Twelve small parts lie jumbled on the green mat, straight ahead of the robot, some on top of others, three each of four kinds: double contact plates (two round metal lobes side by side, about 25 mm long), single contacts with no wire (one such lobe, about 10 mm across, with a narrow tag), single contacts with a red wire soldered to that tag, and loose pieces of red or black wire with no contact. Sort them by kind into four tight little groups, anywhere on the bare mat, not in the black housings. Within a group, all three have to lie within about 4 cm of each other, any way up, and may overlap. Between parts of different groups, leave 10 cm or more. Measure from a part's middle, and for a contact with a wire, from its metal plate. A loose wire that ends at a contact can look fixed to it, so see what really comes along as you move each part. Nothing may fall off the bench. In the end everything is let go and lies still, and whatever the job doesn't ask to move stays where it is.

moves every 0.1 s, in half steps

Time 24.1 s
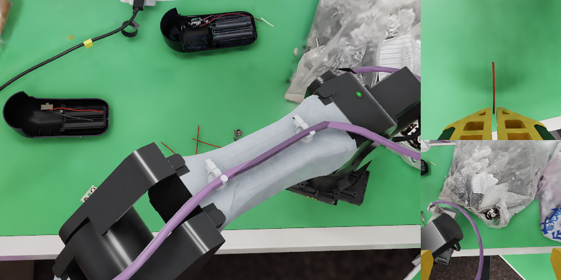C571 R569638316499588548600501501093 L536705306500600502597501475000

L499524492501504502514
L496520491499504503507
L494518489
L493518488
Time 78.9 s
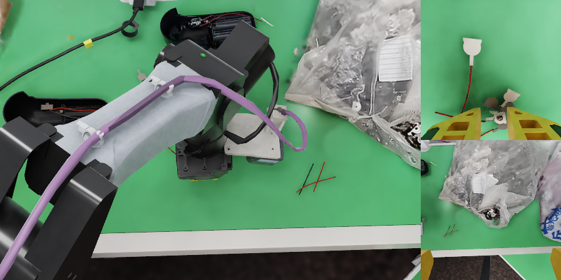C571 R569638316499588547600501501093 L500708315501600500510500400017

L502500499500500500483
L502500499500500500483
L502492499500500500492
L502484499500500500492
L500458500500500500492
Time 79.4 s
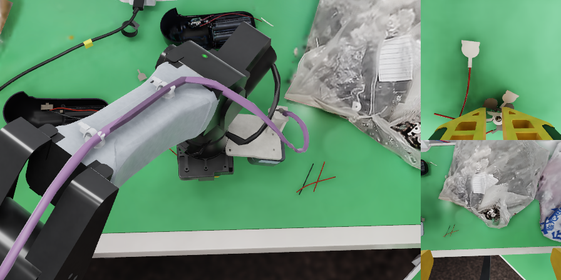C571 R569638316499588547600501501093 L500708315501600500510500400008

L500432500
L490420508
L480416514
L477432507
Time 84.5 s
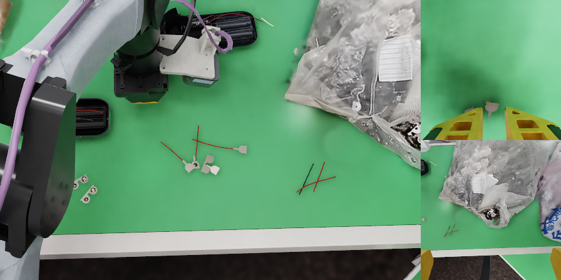C571 R569638316499588547600501501093 L480707341501600500510499400014

L518436478500512500512
L536410459500524500512
L565416424502544499507
L583420402506556498500
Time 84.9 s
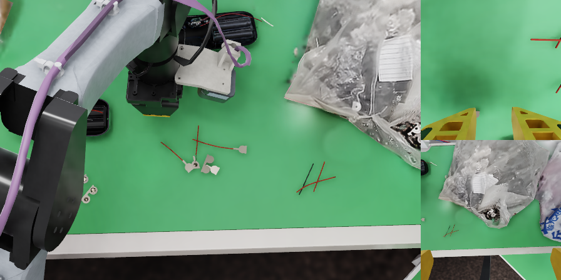C571 R569638316499588547600501501093 L487703334500600497495497400024

L588438383506564498500
L586456382504566499500
L571472405505556496500
L559478429507546495500
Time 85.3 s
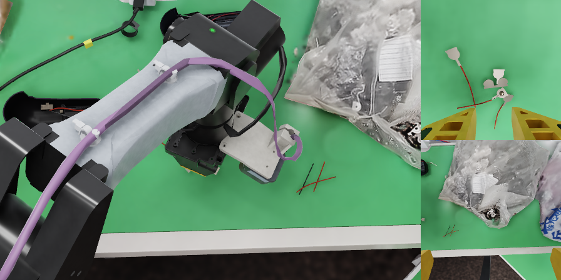C571 R569638316499588547600501501093 L501701314497600495461494408024

L533492468508526493500
L516502496510512492500
L505506509510504492500
L504506511510500492500
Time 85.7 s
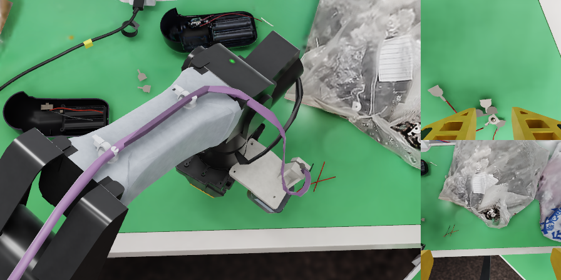C571 R569638316499588547600501501093 L504705310498600495452495412024

L503500514508498493500
L501496515508498493500
L501490515507498495500
L500488511505498496500
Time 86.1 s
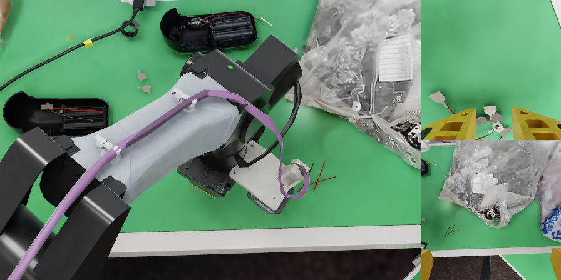C571 R569638316499588547600501501093 L504706310499600497452497412024

L499486509505498496500
L497486510
L497486508
L496486506
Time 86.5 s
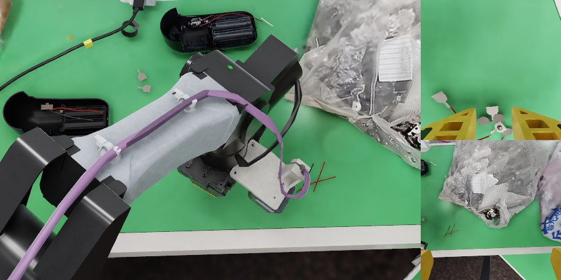C571 R569638316499588547600501501093 L504706311500600498452498412024

L498486505
L498486505
L498486505
L500486504
L501488502
L501494502
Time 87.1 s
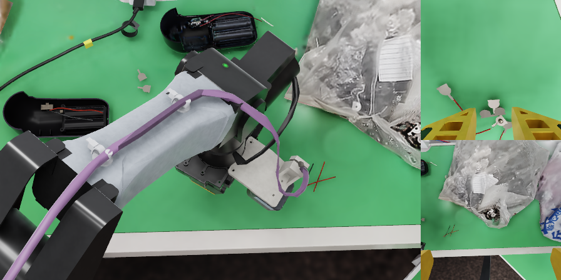C571 R569638316499588547600501501093 L504705311501600499452500412024

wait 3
L499504498
L499508496
L499516496
L501522497
L502526499
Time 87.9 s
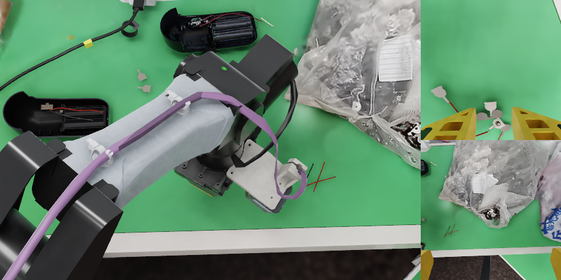C571 R569638316499588547600501501093 L504706311501600499452500412024

L503530501
L503532501
L503532501
L503528501
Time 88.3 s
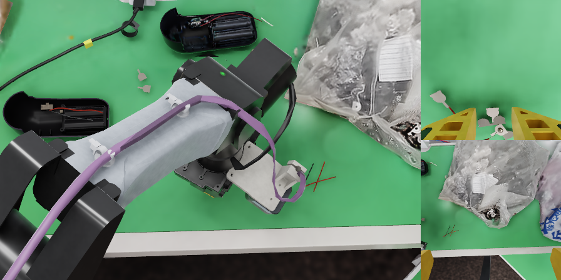C571 R569638316499588547600501501093 L504708311502600501452501412024

L502526499
L501524497
L499524496495500504500
L499524496495500504500
L499524496495500504500
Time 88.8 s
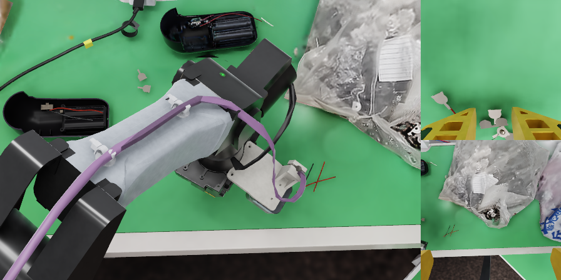C571 R569638316499588547600501501093 L504708311502600501452502412024

L499522496495500504500
L499516496
L501508497
L501506497498500501475
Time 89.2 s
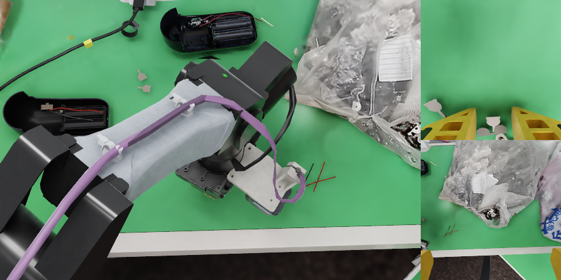C571 R569638316499588547600501501093 L504710311501600500452500412017

L499506498498500501475
L499506498498498501491
L499506496499500503493
L499506496499500503493
L499506496499500503493
L497488499
L497472499
L497446499
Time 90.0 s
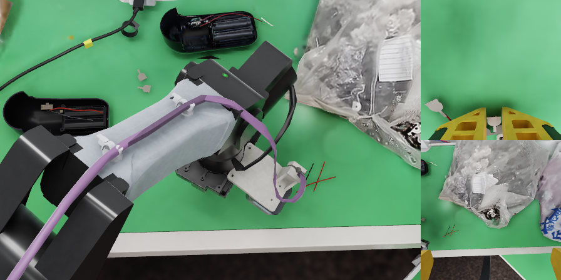C571 R569638316499588547600501501093 L504709311501600499452500412008

L497420499
L491408510
L480406514
L464424522
